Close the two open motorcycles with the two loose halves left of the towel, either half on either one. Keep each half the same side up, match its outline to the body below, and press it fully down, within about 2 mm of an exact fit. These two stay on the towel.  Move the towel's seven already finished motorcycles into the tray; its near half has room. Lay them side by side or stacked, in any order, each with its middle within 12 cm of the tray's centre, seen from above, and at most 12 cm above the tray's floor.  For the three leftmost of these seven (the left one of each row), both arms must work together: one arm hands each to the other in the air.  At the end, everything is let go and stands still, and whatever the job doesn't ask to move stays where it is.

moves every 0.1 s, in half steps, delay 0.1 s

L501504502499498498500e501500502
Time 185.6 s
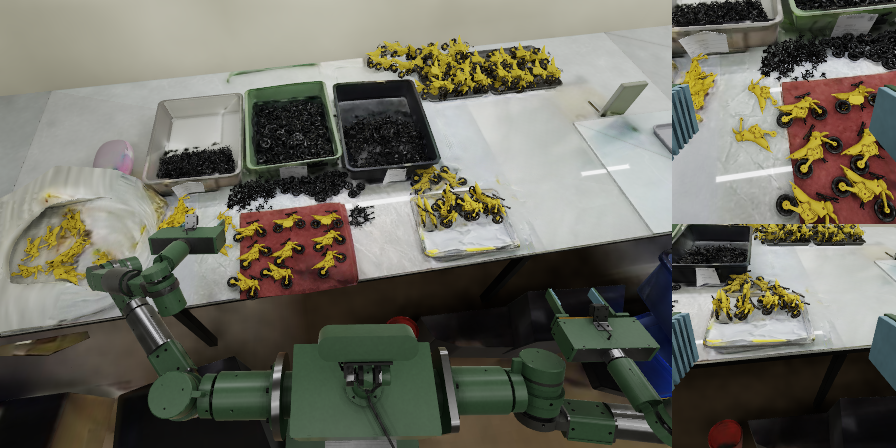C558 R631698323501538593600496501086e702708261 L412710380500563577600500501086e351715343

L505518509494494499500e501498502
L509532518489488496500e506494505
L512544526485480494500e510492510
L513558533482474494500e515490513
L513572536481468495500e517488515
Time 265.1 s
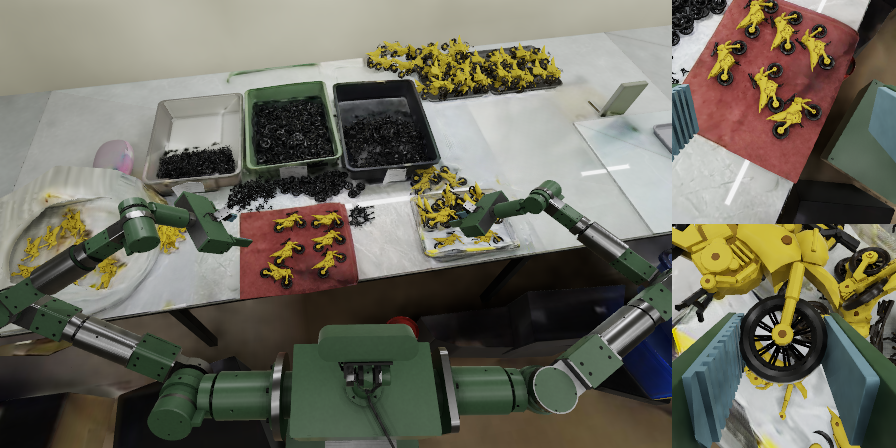C558 R600759409458583538564497576037e689697324 L438707372548582532555501416086e335676308

R553518461496510505490e532508437
R531510478498506504490e517504464
R511504491e506502485
hold
hold
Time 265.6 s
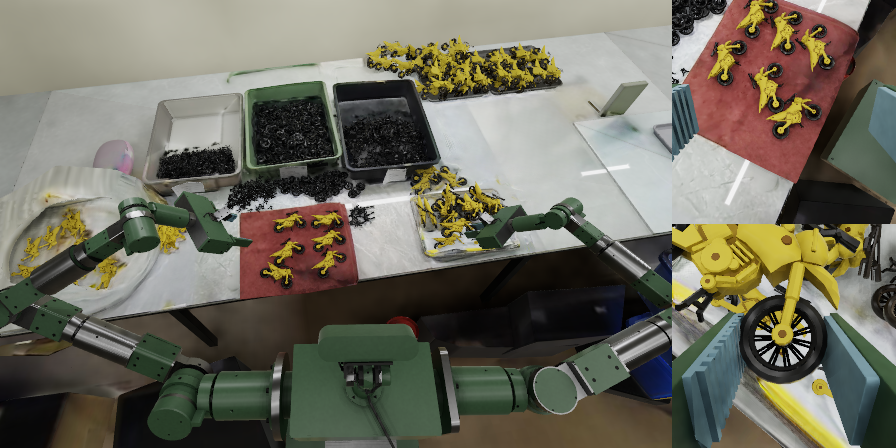C558 R610762402458582539569502572037e695699312 L438707372548582532555501416086e335676308

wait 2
R501526502e498506504
R503578500e499518508
R502590496497500500490e499522511
R501548494e499512508
R499510498
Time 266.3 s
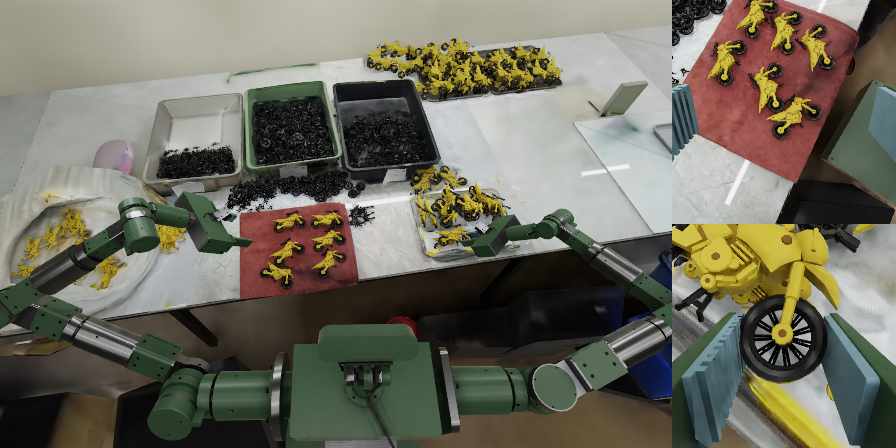C558 R610775401458582538569502572037e695702312 L438707372548582532555501416086e335676308

hold
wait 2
R501508502
R500518503500500497490
R498526501
R499528498
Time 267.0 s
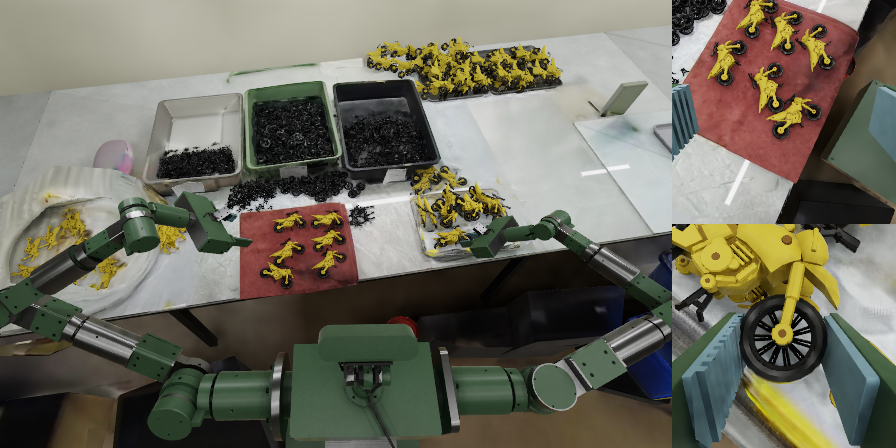C558 R610777402458583538569501573037e695702313 L438707372548582532555501416086e335676308

R502520499
R500508500500500500514
R500502500500500500509
R500502500500500500505
hold
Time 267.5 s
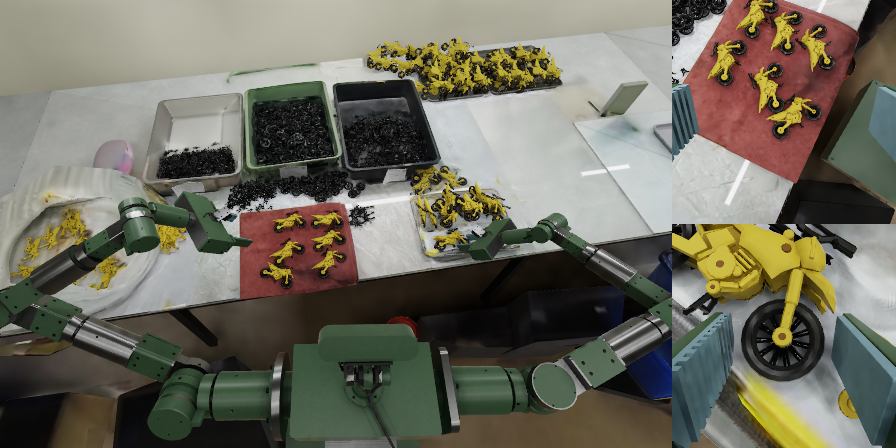C558 R610781402458583538569501573049e695703314 L438707372548582532555501416086e335676308

hold
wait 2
R500478500
R500456500
R480444498500484500504
R459440494500466500500
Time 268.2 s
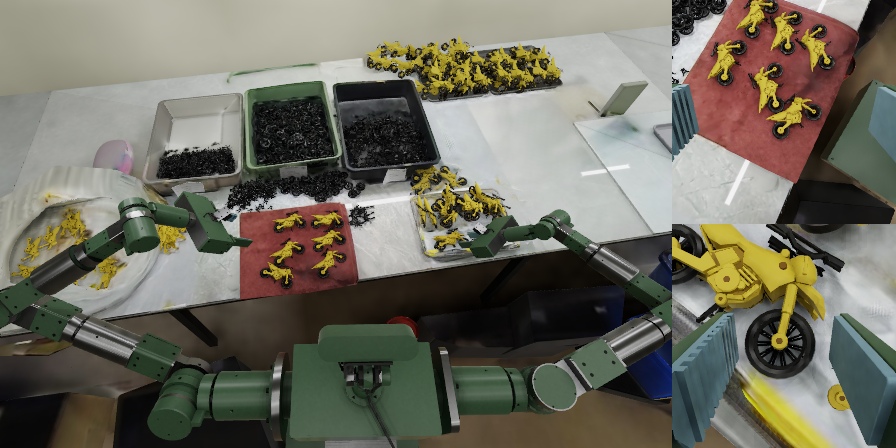C558 R609776402458583537567501574047e694702314 L438707372548582532555501416086e335676308

R449438494501462502500
R451440495501462502500
R470466498498478501500
R490490500
hold
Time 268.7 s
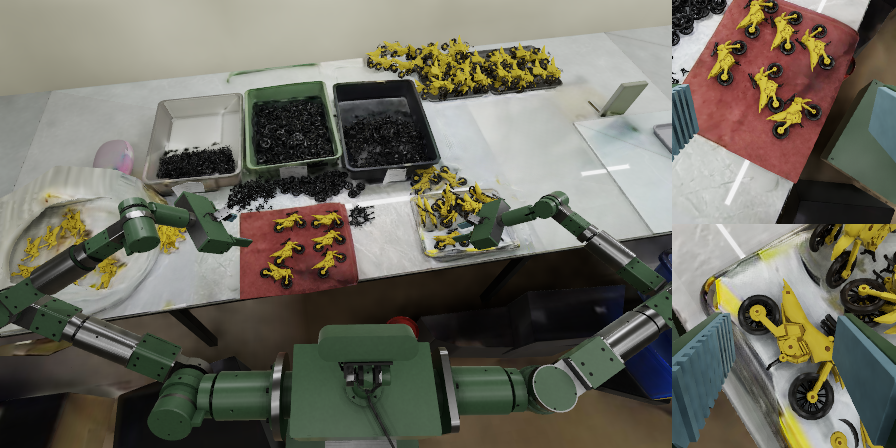C558 R599763401449582525545501590049e691700321 L438707372548582532555501416086e335676308

hold
hold
R488502504e495498509
R457506513502496499500e478496537
R412512520500490497500e454496574
R367518525499486498500e427496605
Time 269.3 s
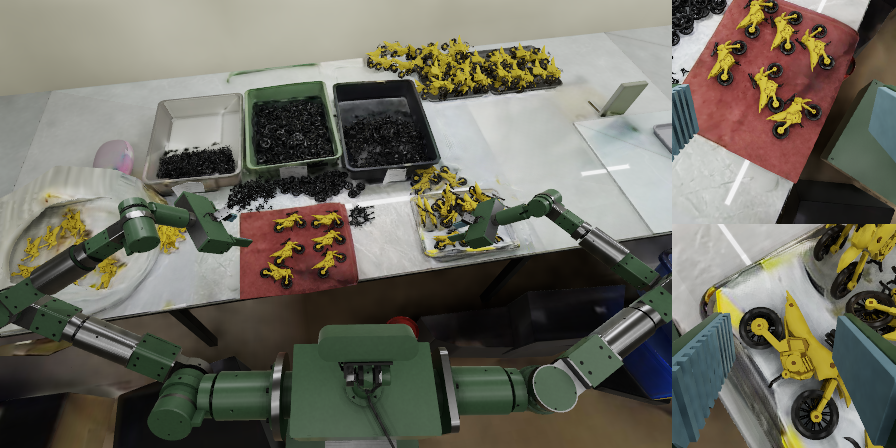C558 R593764402449583523543501590049e687699326 L438707372548582532555501416086e335676308

R331524520502482499500e401496620
R304528508502480499500e377496626
R286530489500478500500e357498622
R279532470500476500500e342502610
R284530450501476502500e338504591
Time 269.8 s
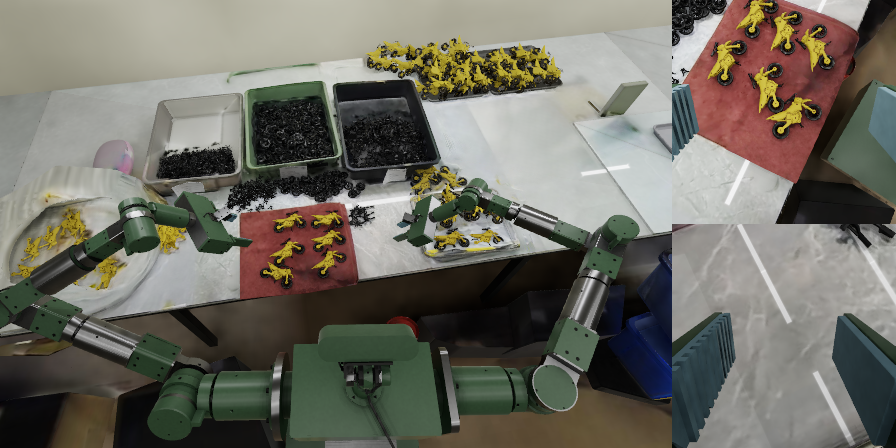C558 R546770405446583515528500596049e659699355 L438707372548582532555501416086e335676308

R301526437501478502500e346506569
R333522432501482502500e364506547
R373518442500486503500e397506530
R426512461500490503500e438504515
R472504484e474502505
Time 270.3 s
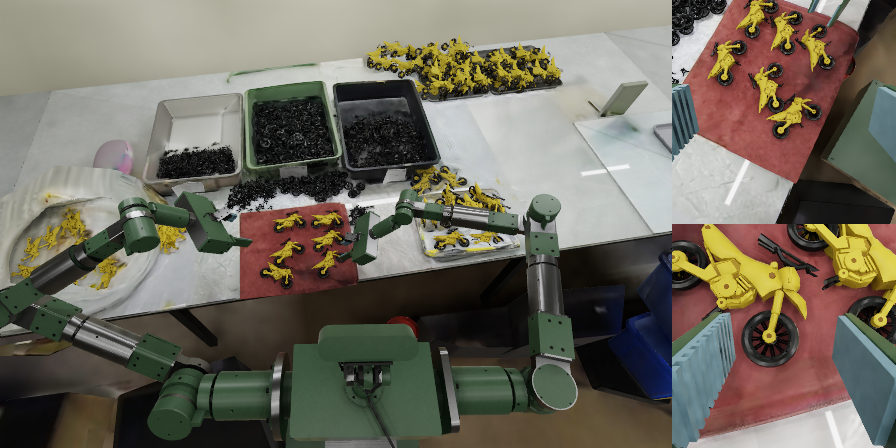C558 R503776390443582507513500599049e626700370 L438707372548582532555501416086e335676308

R495500496
hold
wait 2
R500512503500502497500
R500524503
R498518501
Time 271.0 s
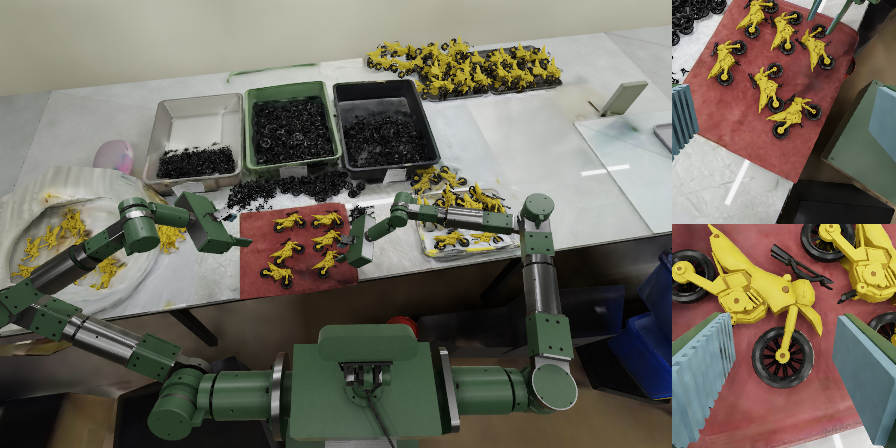C558 R501778390443582507512500599049e623700370 L438707372548582532555501416086e335676308

R500518500
R500524500
R500530500
R500518500
R500506497500500500460
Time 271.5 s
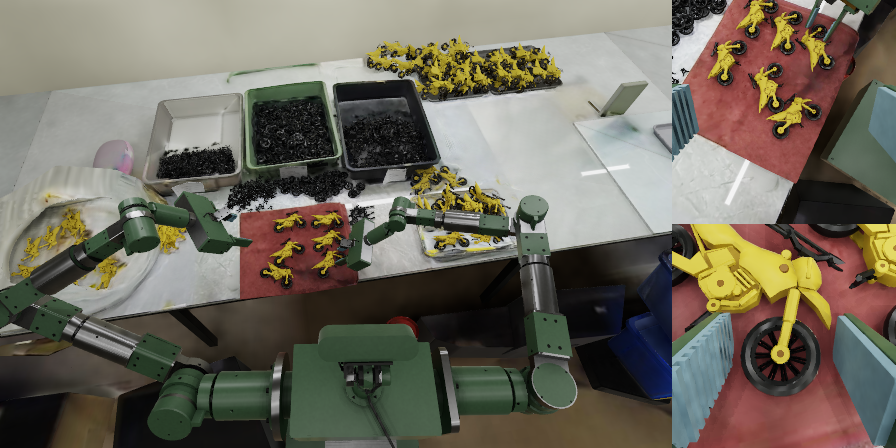C558 R501784390443582507513500599049e622703371 L438707372548582532555501416086e335676308

R500500500500500500460
R500500500500500500464
R500500500500500500465
R500500500500500500465
R500466500
